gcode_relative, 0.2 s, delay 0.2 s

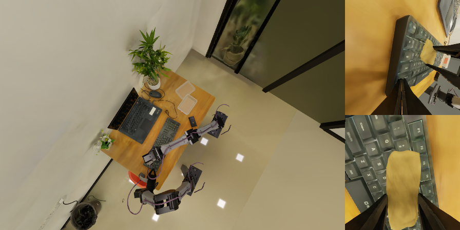R 330 202 35, 9 16 -98, 97 -25 5, 42. L 288 318 30, 28 -71 -64, 18 -62 77, 0. Camera 259 74 1307, 8 -17 -98, -89 -46 1

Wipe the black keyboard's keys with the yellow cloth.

T1 G91 G1 X0.3 Y-3.1 Z-0.2 A0.0 B0.0 C0.0 S34.2
